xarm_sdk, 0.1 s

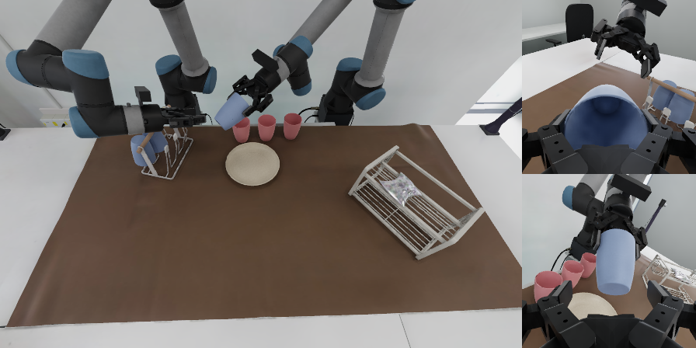R 438 -202 318, -42 86 -28, 77 50 39, 85. L 387 -86 308, 57 -73 -37, -79 -61 0, 75. Camera 985 -38 801, -57 3 -82, 3 100 2
right.set_servo_cartesian([438.1, -202.3, 318.4, 126.2, -61.4, 173.0])
right.set_gripper_position(849)
left.set_servo_cartesian([386.8, -86.3, 308.3, -179.4, -68.4, -52.8])
left.set_gripper_position(746)

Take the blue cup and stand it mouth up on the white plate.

right.set_servo_cartesian([437.2, -267.6, 352.5, 153.8, -44.8, 150.5])
right.set_gripper_position(850)
left.set_servo_cartesian([389.2, -75.6, 289.6, -180.1, -52.3, -52.2])
left.set_gripper_position(345)
